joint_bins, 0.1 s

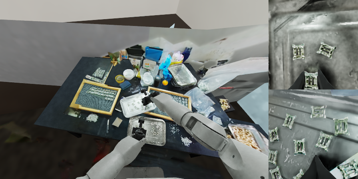R joints -39 -12 61 35 -41 -31 21, 675 -28 38, 27 45 -86, 57 -79 -23, 0. L joints 2 19 -50 -85 49 33 -42, 420 17 28, 48 -4 -88, -21 -98 -7, 18. Torso joints -100. Base. Camera 160 62 943, 59 -1 -81, -1 -100 1

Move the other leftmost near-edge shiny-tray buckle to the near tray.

126 129 128 126 128 124 128 0 128 128 128 128 128 128 128 92 128 128 128 128
